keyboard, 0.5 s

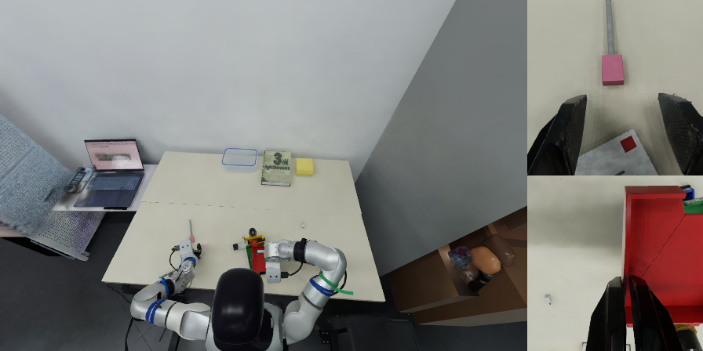R 18 875 273, 1 98 19, -100 2 -2, 2. L -350 994 366, -20 55 81, 97 1 24, 50. Camera 1021, -2 79 62, 100 2 0

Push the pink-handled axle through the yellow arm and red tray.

R> a11 f10 w4 q8 x2 L> a5 f2 s2 i1 q2 l1 x1
